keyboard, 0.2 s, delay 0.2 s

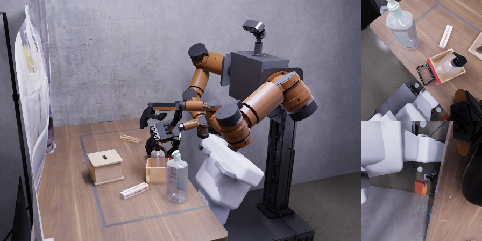R -113 869 1848, -4 97 23, 96 10 -27, 57, tips -88 -66 154, -123 -145 145, -95 -160 143, -38 -91 42, -19 -109 35. L -98 644 1652, -4 100 -2, -96 -5 -29, 104, tips -92 61 158, -143 172 148, -119 193 145, -37 91 42, -18 109 35. Camera 902, 0 34 94, 100 0 0

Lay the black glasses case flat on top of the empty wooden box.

R> r1 x3 L> x1
